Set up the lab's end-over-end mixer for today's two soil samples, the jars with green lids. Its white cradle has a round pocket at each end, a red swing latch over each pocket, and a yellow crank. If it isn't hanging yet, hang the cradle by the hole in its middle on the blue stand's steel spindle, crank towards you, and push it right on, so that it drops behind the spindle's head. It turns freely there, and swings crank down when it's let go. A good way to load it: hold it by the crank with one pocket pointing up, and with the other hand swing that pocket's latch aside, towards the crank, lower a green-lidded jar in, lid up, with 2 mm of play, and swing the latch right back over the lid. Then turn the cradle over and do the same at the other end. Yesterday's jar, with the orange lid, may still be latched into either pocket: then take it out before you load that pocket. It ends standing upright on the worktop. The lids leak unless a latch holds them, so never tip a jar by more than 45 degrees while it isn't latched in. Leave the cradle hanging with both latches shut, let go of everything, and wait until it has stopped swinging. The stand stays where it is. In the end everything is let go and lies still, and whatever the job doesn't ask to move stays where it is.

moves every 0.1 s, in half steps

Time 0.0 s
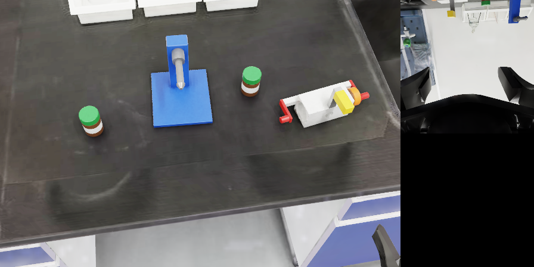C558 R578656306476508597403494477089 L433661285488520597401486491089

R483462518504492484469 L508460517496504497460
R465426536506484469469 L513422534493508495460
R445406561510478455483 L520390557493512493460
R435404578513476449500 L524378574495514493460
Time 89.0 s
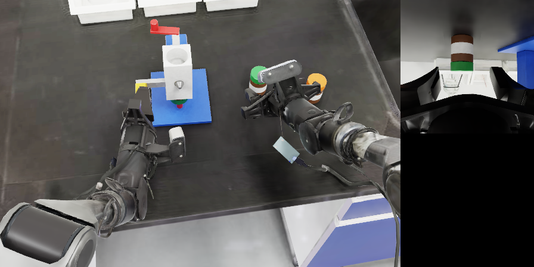C558 R536690395469549582407500464065 L475674379508499600501400499020

R507486507
R503488506
R501490504
R499490504
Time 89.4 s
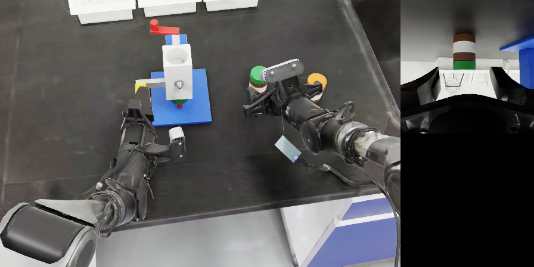C558 R537690396469548582407500464065 L475674379508499600501400499020

R500492502
R500492502
R500492502
R500494502
R500494502
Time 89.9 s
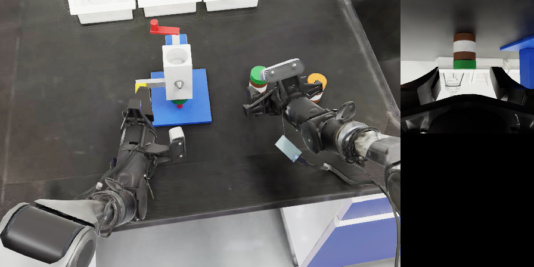C558 R537690396469548582407500464065 L475674379508499600501400499020

R500496500
R500496500
hold
hold
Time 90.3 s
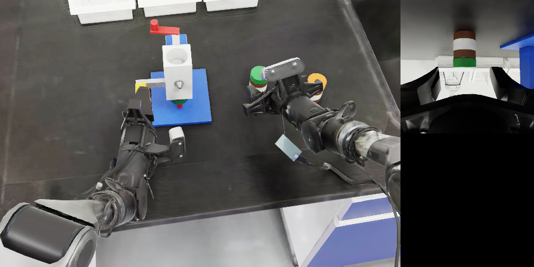C558 R537689396468547582407500464065 L475674379508499600501400499020

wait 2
R496508516502500500500
R492514527504500501500
R490522531
R492532527
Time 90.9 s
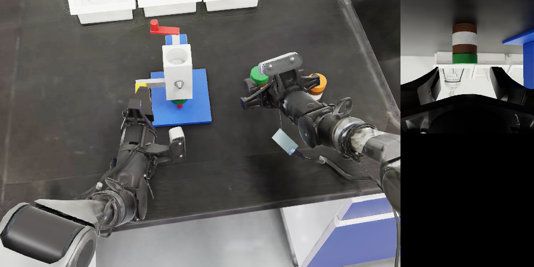C558 R535688400468544584407500464065 L475674379508499600501400499020

R495532522500500498500
R496528518
R496524512
R496520512
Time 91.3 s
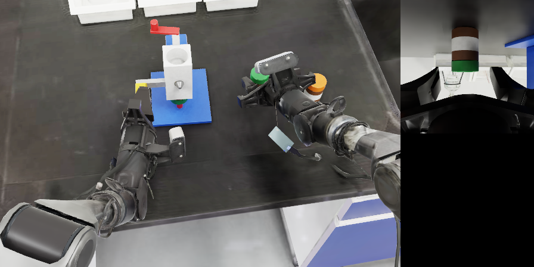C558 R534691403468543584407500464065 L475674379508499600501400499020

R496518512
R496520514
R496522512
R499522506
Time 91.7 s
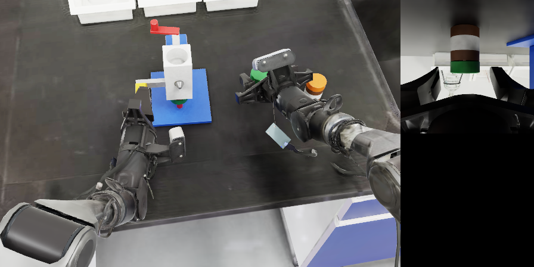C558 R533691406468542585407500464065 L475674379508499600501400499020

R502520500
R502518498
R503516496
R503516496496502497460
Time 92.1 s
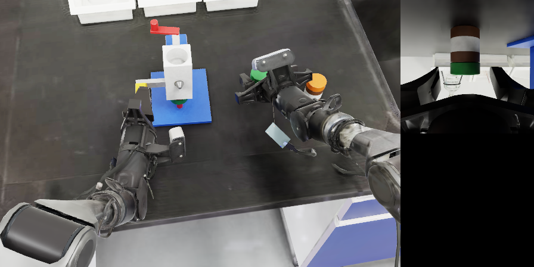C558 R533691406468543585407500464065 L475674379508499600501400499020

R503516496496502497460
R501516496496500499460
R499514496496500499462
R499512496496500499462
